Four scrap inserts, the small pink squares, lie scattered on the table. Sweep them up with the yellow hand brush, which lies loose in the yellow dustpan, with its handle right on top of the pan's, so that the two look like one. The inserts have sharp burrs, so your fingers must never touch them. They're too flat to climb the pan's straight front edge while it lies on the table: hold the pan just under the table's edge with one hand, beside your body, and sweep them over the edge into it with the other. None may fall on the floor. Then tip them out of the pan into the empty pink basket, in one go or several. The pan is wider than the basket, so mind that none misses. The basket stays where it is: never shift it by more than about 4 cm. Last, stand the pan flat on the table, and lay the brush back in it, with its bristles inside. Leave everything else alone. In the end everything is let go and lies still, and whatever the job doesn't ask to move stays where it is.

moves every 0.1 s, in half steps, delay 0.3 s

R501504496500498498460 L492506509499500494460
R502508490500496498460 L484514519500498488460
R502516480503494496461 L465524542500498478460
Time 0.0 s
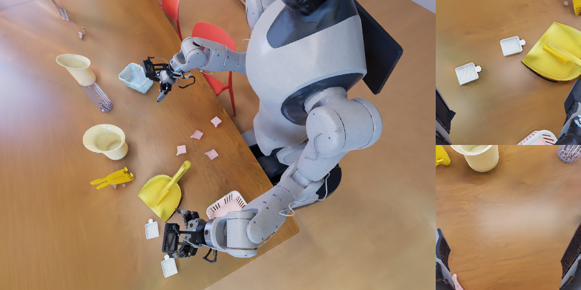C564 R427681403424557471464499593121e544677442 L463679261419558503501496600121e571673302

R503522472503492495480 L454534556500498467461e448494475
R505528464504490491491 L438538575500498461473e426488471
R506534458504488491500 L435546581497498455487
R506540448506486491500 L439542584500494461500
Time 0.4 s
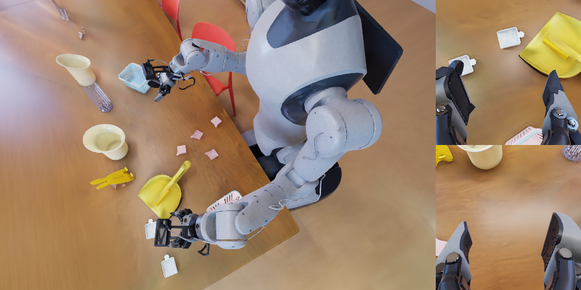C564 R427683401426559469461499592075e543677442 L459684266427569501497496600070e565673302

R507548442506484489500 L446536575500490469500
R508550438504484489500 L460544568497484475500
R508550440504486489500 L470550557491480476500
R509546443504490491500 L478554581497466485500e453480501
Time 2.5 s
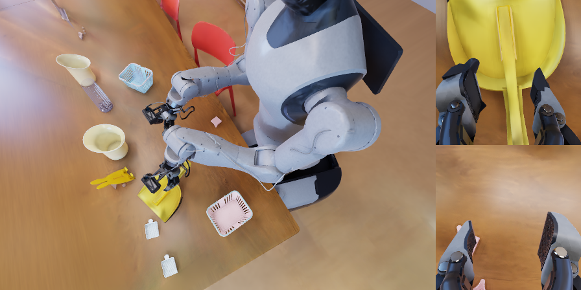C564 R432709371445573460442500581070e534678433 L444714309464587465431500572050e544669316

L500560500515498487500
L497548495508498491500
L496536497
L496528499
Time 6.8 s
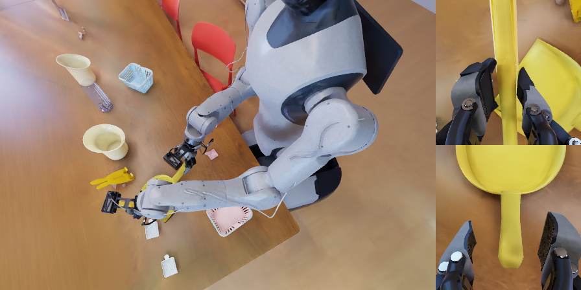C564 R457713324457574449424500564070e536677415 L419705286443582506509499600020e533660292

R501566504
R501556506
R499540504
R499530504
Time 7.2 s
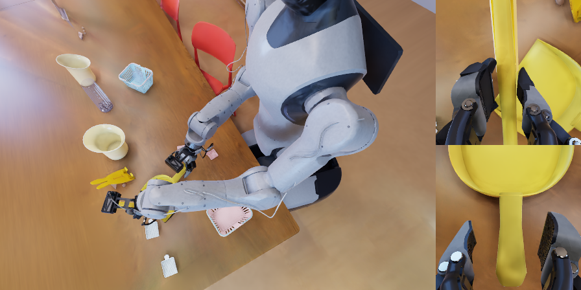C564 R456720323455572447423500564070e536677416 L419705286443582506509499600020e533660292

R500516502
R500506502
hold
hold
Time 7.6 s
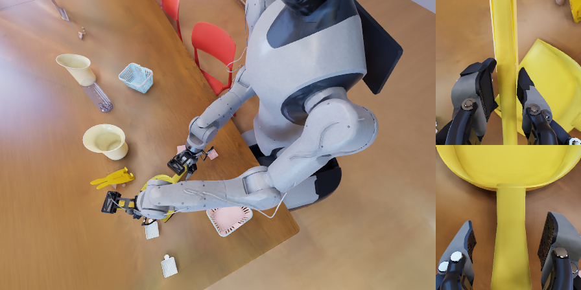C564 R456729324456573448423500564070e536677416 L419705286443582506509499600020e533660292

R500500502500500500460
R500500502500500500460
R500500502500500500460
R500500502500500500461
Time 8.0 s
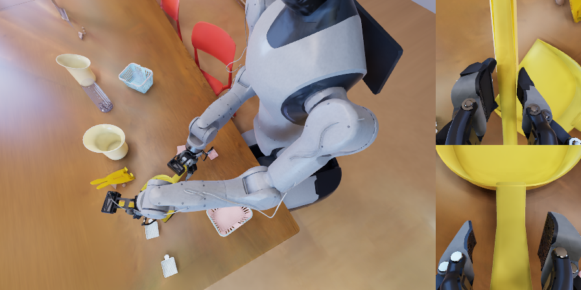C564 R456730324456573448423500564063e536677416 L419705286443582506509499600020e533660292

R500500502500500500464
R500500500500500500464
R500500500500500500464
R505484507
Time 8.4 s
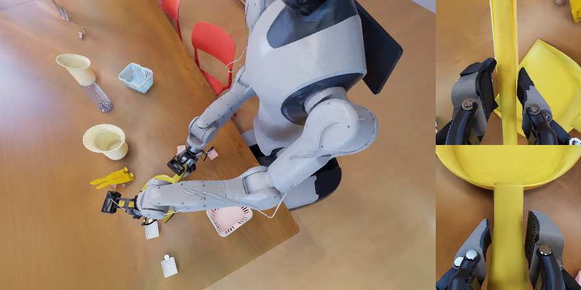C564 R456729324456573448423500564037e536677416 L419705286443582506509499600020e533660292

R512468513
R528444532
R545432550498496502490
R563452576497492504490 L509502506498508500490
R577480595497490504490 L516504509496514497490
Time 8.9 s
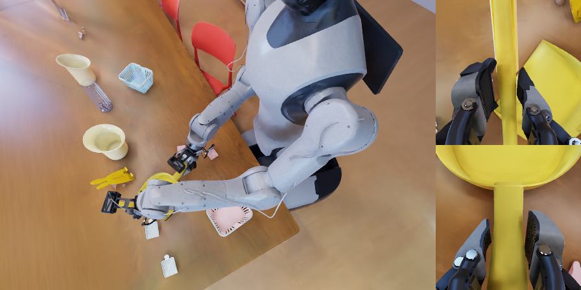C564 R458725327456573448424500565037e539677419 L419705286443582506509499600020e533660292

R587500609500490500490 L534508515495524493490
R588502611498490500490 L546508523496534491490
R588502611498494502490 L558510526492542488490
R590506614 L566512529491548486490
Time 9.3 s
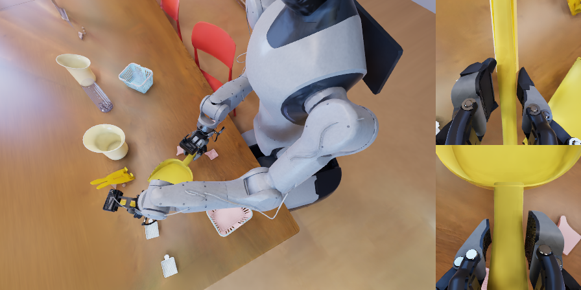C564 R469716339457571444421500561037e549678433 L421706287444582508514501599020e534660291

R594506610500504502490 L567512532493550486490
R595506608500510502490 L567512532492550488490
R601510608500516500490 L571514532492550490490
R601508606498520500490 L572518537494550491490e525484448
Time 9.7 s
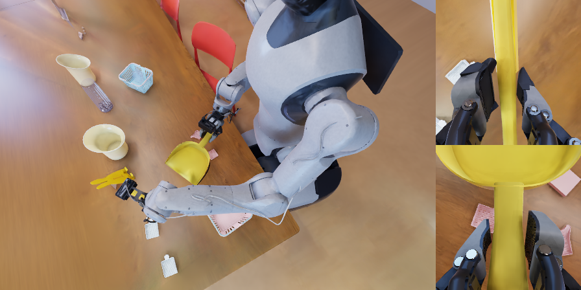C564 R487715363457568441419500558037e566666459 L434707294457588522548502587020e539661286

R608510605498524498490 L574522539493550493490e526478440
R608512605500526498490 L577522534491554494490
R610514601500524498490 L575522541497552495490
R610520601500520498490 L573526541499550496490
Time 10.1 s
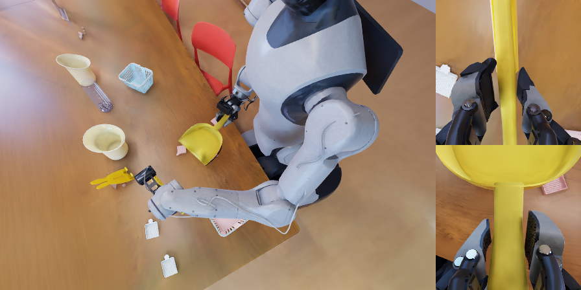C564 R505715384447565445428500569036e582643476 L448710302473591531577501564020e543659279

R611524599503518496490 L566524538498546498490e497424414
R611526599503516496490e499432514 L562524525494544499490
R610528595503512496490e493452513 L559522522496542499490
R612530592503508496490 L556522527498540500490
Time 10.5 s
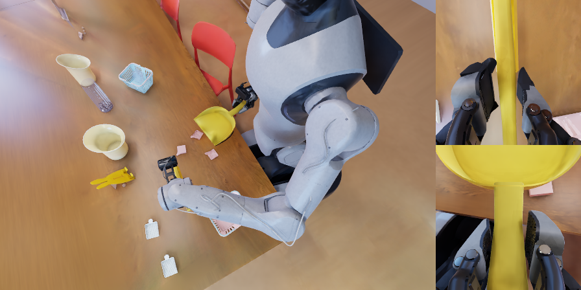C564 R524717404437563454441500581036e590620481 L463714311487591539595500531020e546653269

R608530591502508498490 L558522526496544499490
R606532590502508498490 L565522533498548500490e458434484
R589538575502508498490e503516495 L571524534498552500490
R572544561502506498490e501532496 L574526537498554500490
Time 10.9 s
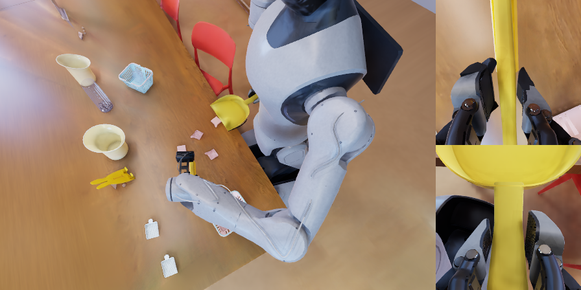C564 R545721423433562460449500586036e590610482 L474718318499591540600501501020e542639258

R539562530500500502490 L571524541498550500490
R518580514497500504490 L566522539500548500490
R500584500497502505490 L556518536500540500490
R496584497499502506490 L545516529500530500490
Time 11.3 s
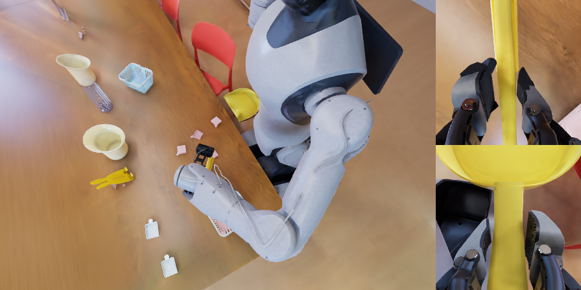C564 R560728437431563464453499588036e592612480 L486722324512591539595501469020e535629257

R495564495 L533512521500522500490e471482513
R497546495 L524508515500516500490e469474512
R499522494 L511502504500508500490
R501506494 L506502501
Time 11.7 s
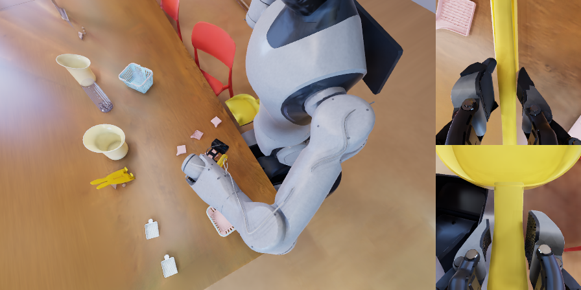C564 R562745439429560464454499589036e593629474 L498726332522591534582501443020e529628260

R503500496
R503500496
R503500496
R503500496
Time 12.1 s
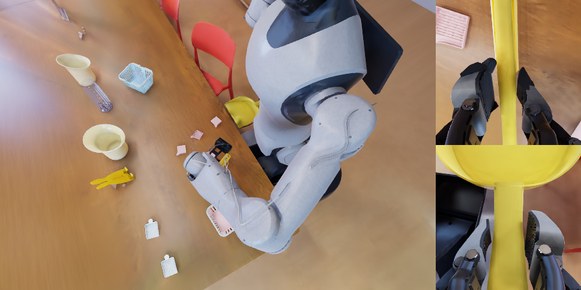C564 R562749439429560464454499589036e593634471 L500727333524591533579501439020e526625261

R501500496
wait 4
R489500494498500502490 L495514505498504500490
R480500490 L490526510498506502490
R468498486 L482528521
R462498484 L475526526500504500490e452492546
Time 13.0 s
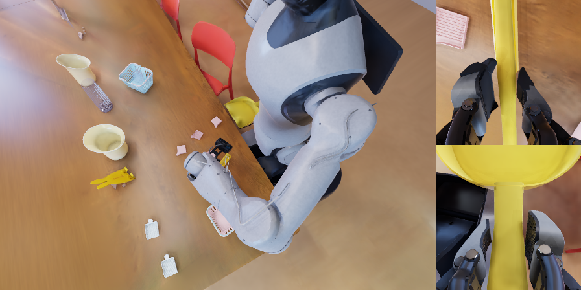C564 R562749438429560463454499589036e593634471 L500727333524591533579501439020e525625262

R458498484 L453514542e439486563
R458498486 L436504546
R464498487 L429498559
R469498490 L428498563
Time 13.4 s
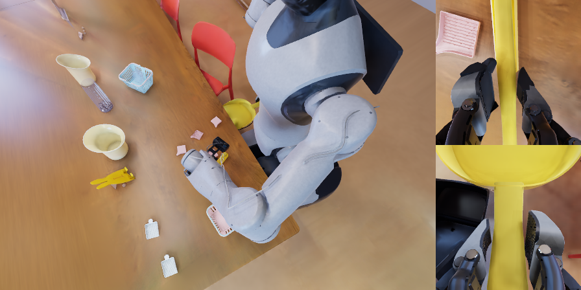C564 R557749435429559463454500589036e592634472 L497732337525591533577502437020e520626267

R482498497 L428498565e453494593
R491498502 L428500563e456490599
R497500505 L433500550
R497500505 L442500546
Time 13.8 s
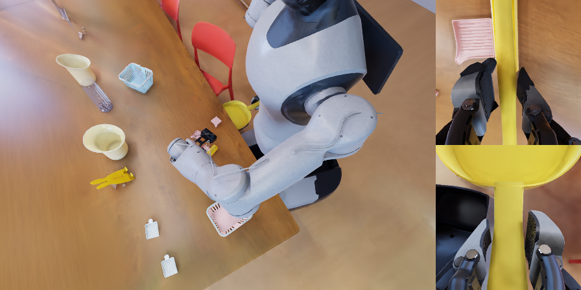C564 R550749431429559463454500589036e591634473 L483733350525591532577501436020e510627284

R497500504 L466494530
R499500504 L485486515e488478530
L496474497498496500490e488462498
L499464484496494501490
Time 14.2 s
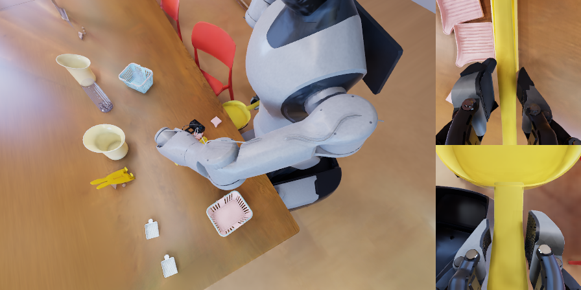C564 R549749431428559462454500589036e591634473 L471732360525592532577501436020e504626300

L494476478500476500490
L483488480502462500490
L482498478500452500490e509486457
L482498478500446500490e508484459
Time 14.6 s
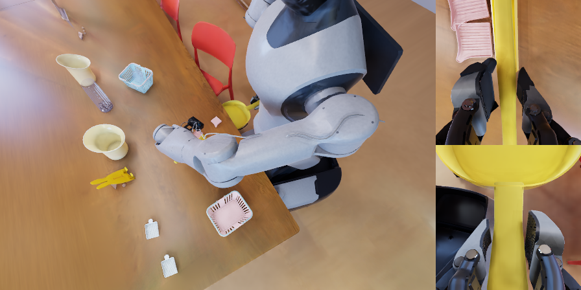C564 R549749432428559463454500589036e591634473 L470728359523592532580501440020e503621299

L480498467498448500490
L481498470500446498490
L482498476502446498490
L484498477500446500490
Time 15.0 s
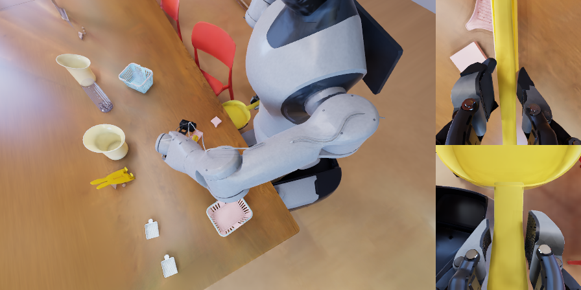C564 R549749432428559463454500589036e591634473 L466727355509592538596501473020e505620289

L484498477500446500490
L486498479502446498490e528522463
L484500477502446498490e529526465
L486498479502446498490
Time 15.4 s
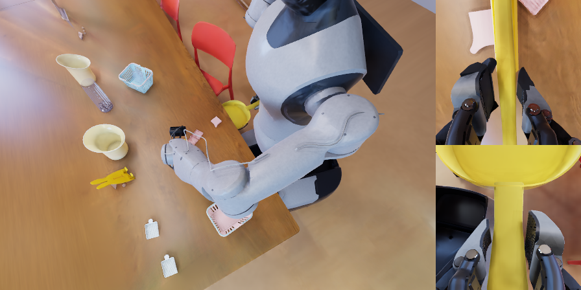C564 R549749432428559463454500589036e591634473 L461727349493592538599502514020e509620280

L486498479502446498490
L484498478502448498490
L487500481500456498490
L489498486500462498490
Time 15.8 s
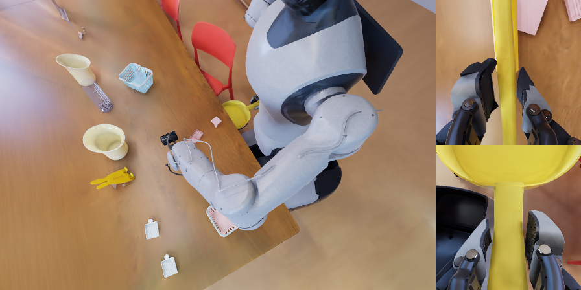C564 R549749432428559463454500589036e591634473 L456727343477592533585502553020e514624274

L492498490502474498490e513520494
L495500493502484500490e513518494
L498500498500492500490
L500500502
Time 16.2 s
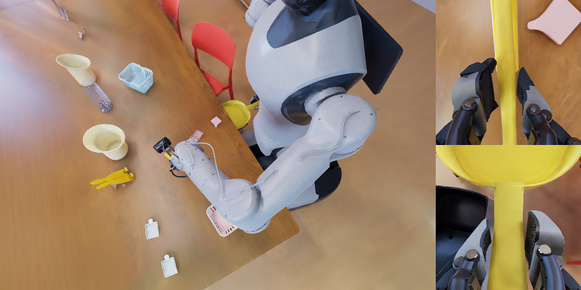C564 R549749432428559463454500589036e591634473 L453727339469592524565502576020e516627272

hold
hold
L499498504
L499498504
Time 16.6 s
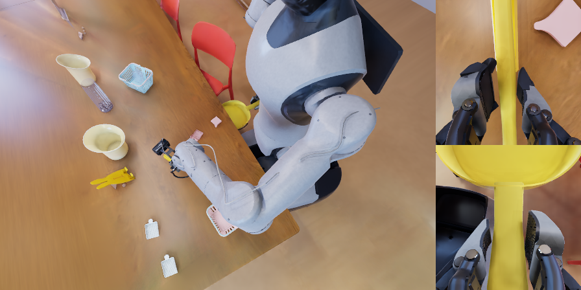C564 R549749432428559463454500589036e591634473 L453727338468592523561502580020e518629272

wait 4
L496506507502506500490
L493514513502512500490
L490524518500518500490
L491532525500522500490
L506522532500514500490
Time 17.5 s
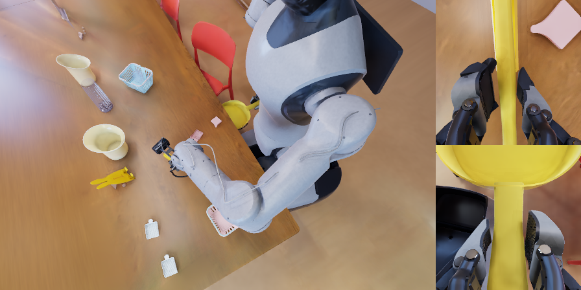C564 R549749432428559463454500589036e591634473 L452727340469592525563501577020e517629273

L526512534
L549506550
L563504563500500500490
L570502571500500500490e510532512
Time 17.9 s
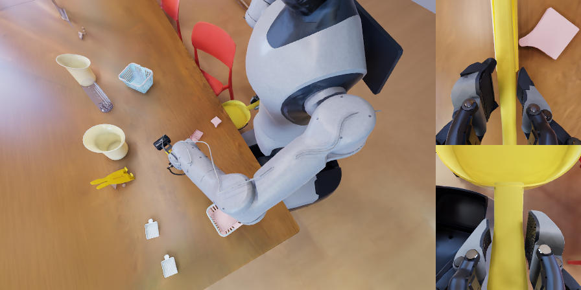C564 R549749432428559463454500589036e591634473 L452732345471592528571501570020e515631277

L570502571500498498490e511536516
L569502575
L567500574
L567502572
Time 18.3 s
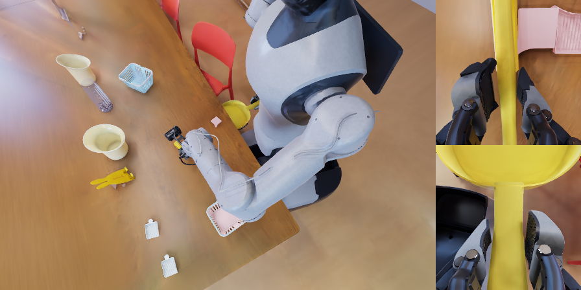C564 R549749432428559463454500589036e591634473 L463732357470592527570502571020e516635280

L570502571
L570502571e507534536
L568502570500506500490e511536539
L570500571502508498490
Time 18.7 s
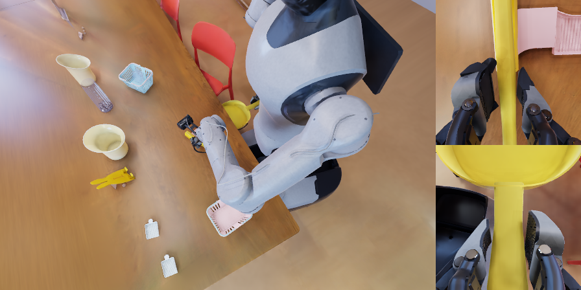C564 R549749432428559463454500589036e591634473 L474732369470592527569501572020e516639285

L570500571502512498490
L569502565500520500490
L567502562500528500490
L561500553500530500490
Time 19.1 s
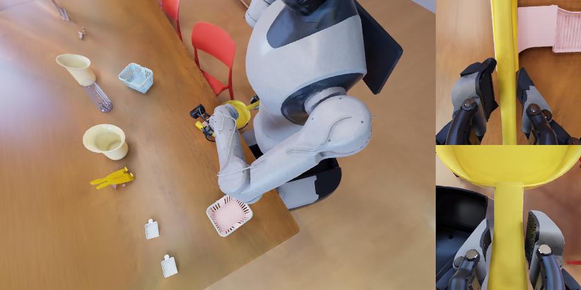C564 R549749432428559463454500589036e591634473 L489732385472592528572501569020e517646293

L553502543500528500490e501508527
L550502536500530500490e502508523
L552502535500532500490
L546502527500528500490
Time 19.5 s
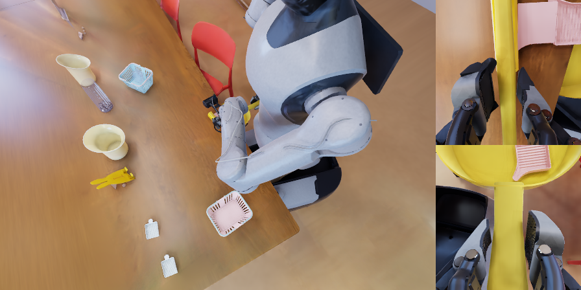C564 R549749432428559463454500589036e591634473 L502732397478591534584501554020e515647301

L537502521500522500490
L516490509498514502490
L502478500500508502490
L482468480500500500490
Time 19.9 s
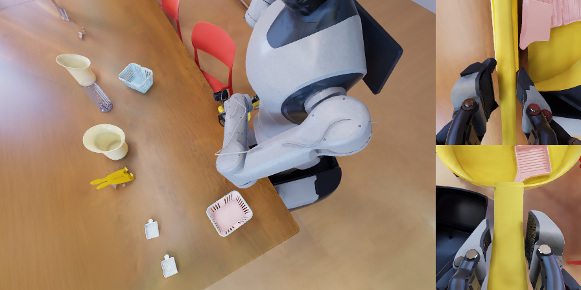C564 R549749432428559463454500589036e591634473 L512732404486591538593500536020e515647305

L465464459
L443470428500490502490
L431476405502486502490e515482405
L433480387502482502490e530484392
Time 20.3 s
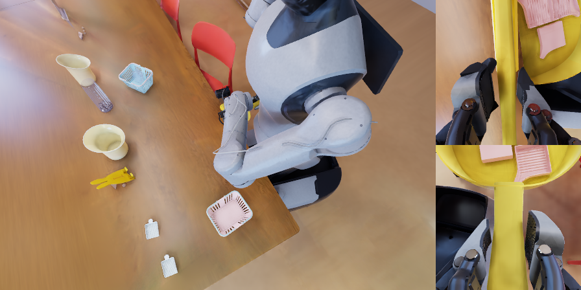C564 R549749432428559463454500589036e591634473 L511727402487592538595500531020e513644302

L438478380502478502490
L451478376504476503490
L458478371504472503490
L469482367505468503490
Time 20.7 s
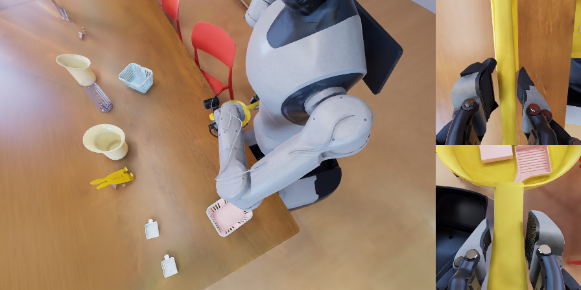C564 R549749432428559463454500589036e591634473 L500723386483591537592501539020e515640287

L471480368505466505490e590476404
L475482371505468505490e594476417
L477482379505470503490
L482486396504476503490
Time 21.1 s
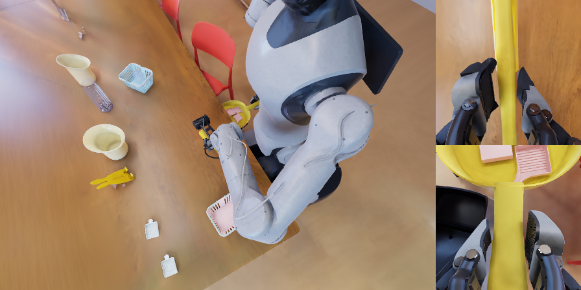C564 R549749432428559463454500589036e591634473 L491719360474590536583501556020e526633266

L484488415504480503490
L491492443502486502490
L494496460502490502490
L497498483
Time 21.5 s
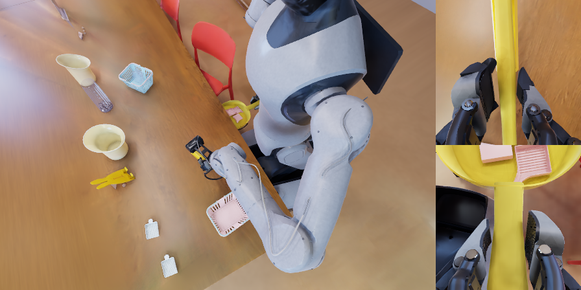C564 R549749432428559463454500589036e591634473 L486715334464587532568501573020e543627251

L500500492
hold
hold
R515500509 L493498482498498498490
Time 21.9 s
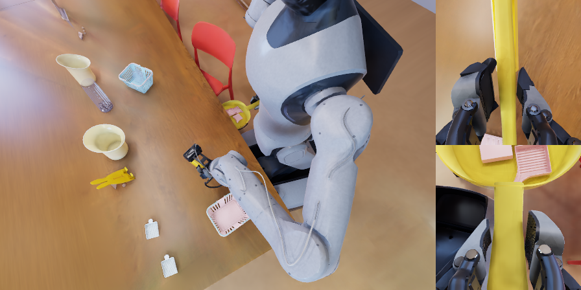C564 R549749432428559463454500589036e591634473 L485714327461587531564501577020e548624248

R531500516 L486496469498496498490
R552502527 L466492434495490497490
R559500530 L457488410495486493490
R546480527501498496490 L449482386493478493490
R526456523501496496490 L449480376493472495490
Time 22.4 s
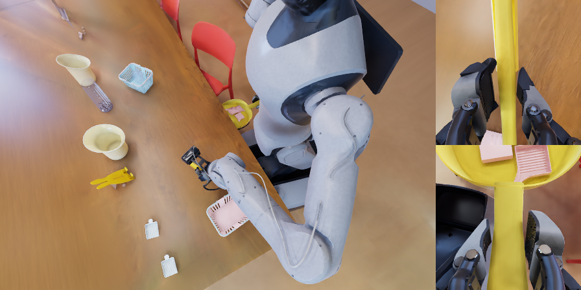C564 R553749434428558462453499588036e591634473 L483714323463588530563500578020e549623247

R503424525502492498490 L454480371495466495490e531486488
R495406526503490496490 L461480368495462495490e531490490
R482412507501490496490 L471480368497456493490
R475428491501488496490 L477480369499452494490
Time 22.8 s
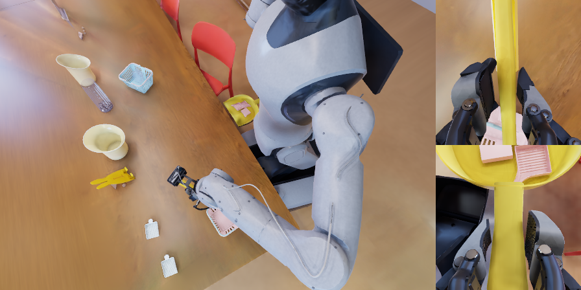C564 R560745439429559462452500588036e592629475 L475711304464591522552500585020e552618245

R450452455500486498490 L479476367498448498490
R430474429500482498490e445494542 L483476368498446498490
R410480409498482502490e437518543 L489476371499446496490
R408482400496480501490 L489476371499446496490
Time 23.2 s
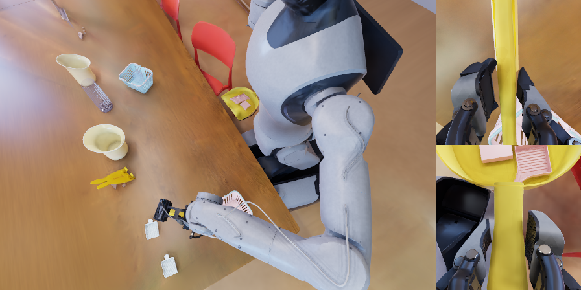C564 R556727440434562457445499583036e586613485 L468707275463593508519499598020e558616243

R404480395496478501490 L488478384498452498490
R404480397498480502490 L488480396498456498490e495510503
R402480397497480504490 L492484419498466498490e493514503
R402480397497480504490e454564505 L492490435500472500490
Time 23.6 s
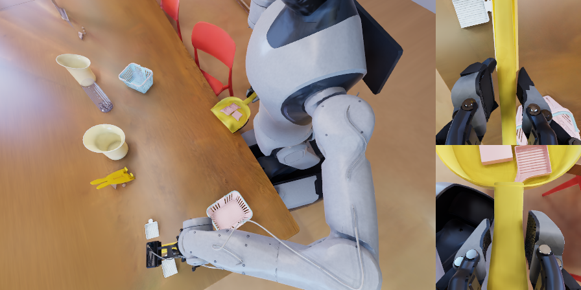C564 R539725423442564450434499575036e575615492 L466702249466594493480500598020e560614243

R400478397497480504490e458574498 L496494456500482498490
R401476395495478503490 L498496471500488498490
R398474396497478505490 L496496487
R398474396497476505490 L499498496
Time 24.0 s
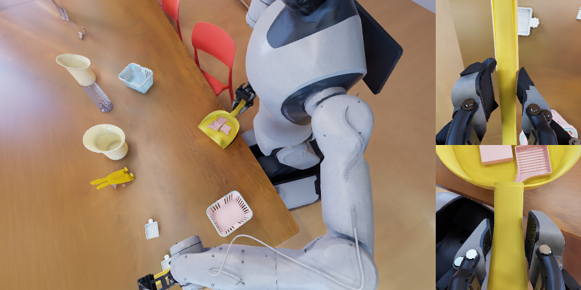C564 R521723403450565442424500565036e567626494 L464699232470594485458501591020e559615243

R401468395497472505490
R401466395497470505490
R405462392496462507490
R408460390496456507490
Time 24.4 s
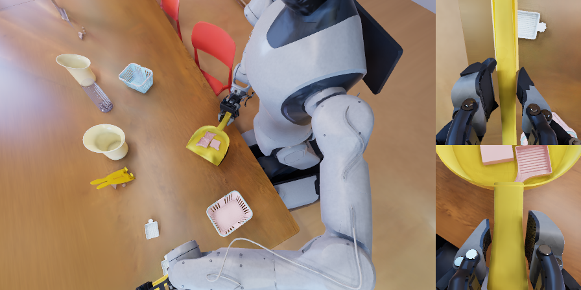C564 R506720385461565435415500552036e561641490 L464699230471594484454501589020e558615243

R413454393496452507490
R419450394496448509490
R430452392496448511490
R436454390498450512490
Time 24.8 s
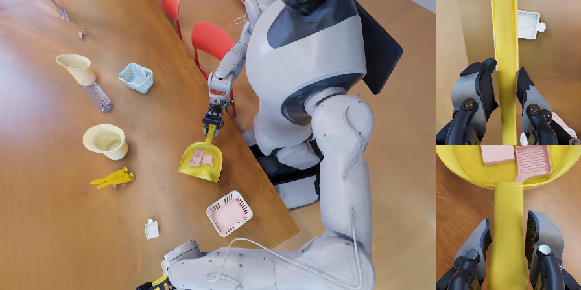C564 R489715362484564425402500521036e542662475 L464699230471594484454501589020e558615243

R453458387498454512490
R464460385497458516490
R483466389497464516490e406474408
R493470393495470515490e417464416
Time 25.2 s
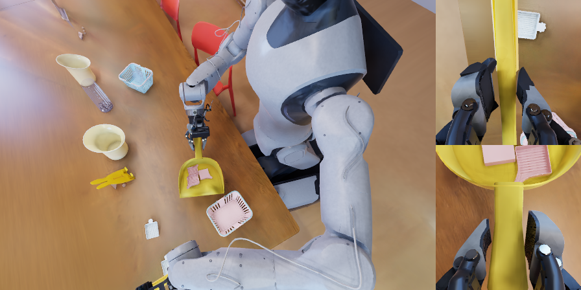C564 R477708342509564423402494483036e517669455 L464699230471594484454501589020e558615243

R497480410497474516490
R502484419497478514490
R504486440498484510490e456466453
R504488458499488506490e456464473
